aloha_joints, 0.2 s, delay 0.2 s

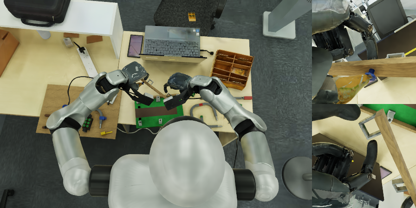R joints -63 -13 53 -85 25 46 4, 397 -9 260, -16 29 -94, 58 80 15, 33, tips 26 107 127, 18 146 136, 2 107 74, -19 110 78, -39 109 74. L joints -65 30 -54 -98 -32 -42 2, 447 121 282, 14 -5 -99, -80 59 -14, 18, tips 56 -116 112, 56 -141 128, 28 -105 67, 7 -114 72, -12 -119 68. Camera -21 46 1323, 33 1 -94, 3 -100 0
[-1.129, 0.522, -0.934, -1.707, -0.563, -0.733, 0.038, 0.19, 0.056, -0.116, 0.112, 0.056, -0.141, 0.128, 0.028, -0.105, 0.067, 0.007, -0.114, 0.072, -0.012, -0.119, 0.068, -1.100, -0.222, 0.928, -1.478, 0.430, 0.805, 0.077, 0.36, 0.026, 0.107, 0.127, 0.018, 0.146, 0.136, 0.002, 0.107, 0.074, -0.019, 0.110, 0.078, -0.039, 0.109, 0.074]

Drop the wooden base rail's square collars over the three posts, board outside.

[-1.129, 0.522, -0.934, -1.707, -0.563, -0.733, 0.038, 0.00, 0.056, -0.116, 0.112, 0.056, -0.141, 0.128, 0.028, -0.105, 0.067, 0.007, -0.114, 0.072, -0.012, -0.119, 0.068, -1.108, -0.222, 0.922, -1.479, 0.425, 0.816, 0.076, 0.44, 0.026, 0.107, 0.127, 0.018, 0.146, 0.136, 0.002, 0.107, 0.074, -0.019, 0.110, 0.078, -0.039, 0.109, 0.074]
